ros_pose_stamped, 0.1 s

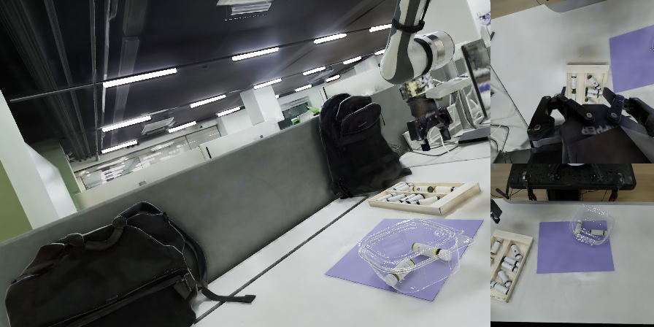R 482 -332 173, 0 0 -100, 25 97 0, 88. Camera 70 576 393, 86 -51 -6, -49 -79 -37
pose: {position: {x: 0.4819, y: -0.3324, z: 0.1734}, orientation: {x: -0.124, y: -0.992, z: 0.001, w: 0.001}}
gripper: {position: 0.0879}

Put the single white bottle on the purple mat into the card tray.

finished: true
